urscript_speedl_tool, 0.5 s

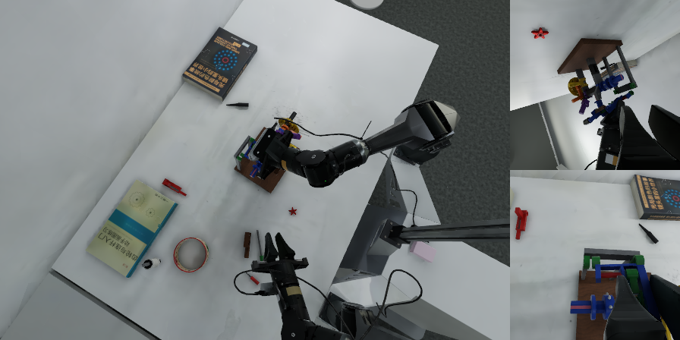R 12 689 247, -53 70 47, 55 -14 82, 26. L 47 698 0, -20 47 86, -93 -36 -2, 22. Camera 876, 0 97 26, 100 0 0

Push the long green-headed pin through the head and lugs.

speedl(in_tool([-0.001, 0.003, 0.004, 0.00, 0.00, 0.04]), a=5) # right
rq_move(216) # right
speedl(in_tool([0.000, 0.000, 0.000, 0.00, 0.00, 0.00]), a=5) # left
rq_move(194) # left
